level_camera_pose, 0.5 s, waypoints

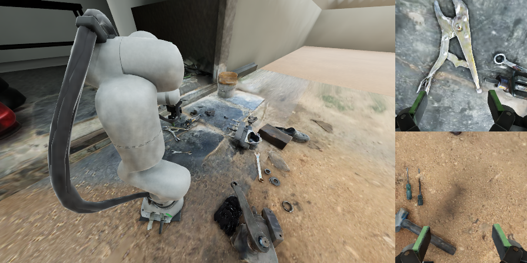R 151 311 -575, 46 89 0, 1 0 -100, 90. L -170 559 702, -2 100 1, 41 0 91, 91. Camera 714, 0 69 73, 100 0 0
R538578106546589500501500400090 L458640425498600501541500591091

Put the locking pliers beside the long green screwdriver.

R538578106546589500501500400091 L446645430499600500540500592090
